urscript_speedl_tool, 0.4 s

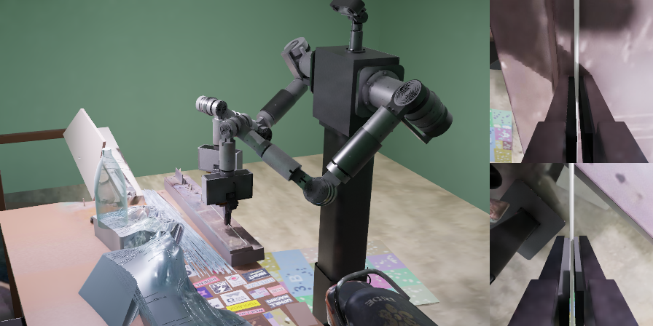R -86 796 1892, -1 100 0, -90 0 43, 2. L -55 792 1644, -1 100 2, -92 -1 -39, 2. Camera 857, 0 34 94, 100 0 0

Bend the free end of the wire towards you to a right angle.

speedl(in_tool([0.016, -0.084, 0.002, 0.01, 0.01, 0.92]), a=5) # right
rq_move(255) # right
speedl(in_tool([0.000, 0.000, 0.000, 0.00, 0.00, 0.00]), a=5) # left
rq_move(255) # left
